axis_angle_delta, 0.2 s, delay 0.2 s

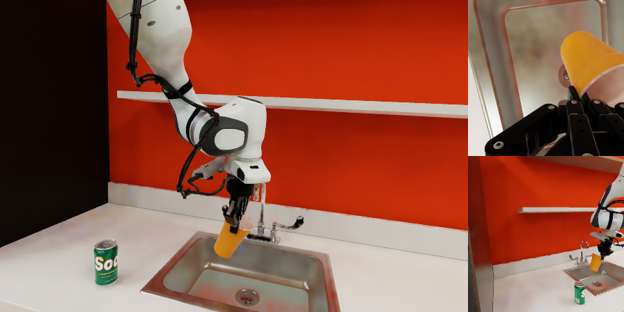R 530 -191 143, 16 12 -98, 98 -13 15, 5. Camera -91 -347 437, 95 26 -15, 27 -96 5

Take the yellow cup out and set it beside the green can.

position: -1.3 14.8 -0.3; rotation: 1.00 -0.09 0.01 25.0; gripper: 0.0
